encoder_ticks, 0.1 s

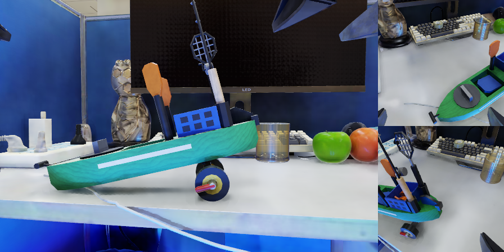R joints 43 41 27 -3 21 7, 262 -146 197, 88 35 -33, 36 -93 -2, 87. L joints 3 47 27 3 34 11, 307 230 200, 82 -50 -26, -52 -86 2, 87. Camera -33 -16 111, 100 0 -4, 0 -100 0
2541,2519,2352,2010,2282,2123,87,2087,2582,2355,2087,2437,2173,87

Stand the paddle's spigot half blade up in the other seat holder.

2541,2519,2354,2017,2288,2118,87,2086,2582,2356,2093,2422,2172,88
